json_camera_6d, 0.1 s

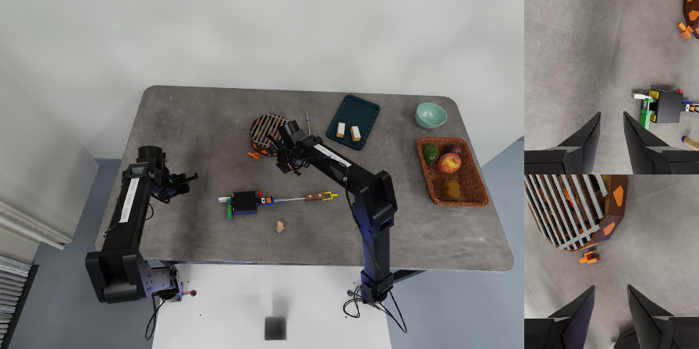R 42 -53 1045, -38 10 92, 60 79 16, 35. L -247 48 930, 24 17 96, 93 -31 -18, 22. Camera 979, 2 -49 -87
{"right": {"position": [0.042, -0.053, 1.045], "rotation": [0.707, -0.609, 0.359, 0.598, 0.786, 0.157], "gripper": 0.035}, "left": {"position": [-0.247, 0.048, 0.930], "rotation": [-0.263, -0.936, 0.234, 0.934, -0.308, -0.182], "gripper": 0.022}}

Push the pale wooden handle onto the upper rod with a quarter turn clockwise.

{"right": {"position": [0.067, -0.078, 1.059], "rotation": [0.617, -0.753, 0.230, 0.717, 0.658, 0.231], "gripper": 0.034}, "left": {"position": [-0.247, 0.048, 0.930], "rotation": [-0.263, -0.936, 0.234, 0.934, -0.308, -0.182], "gripper": 0.023}}
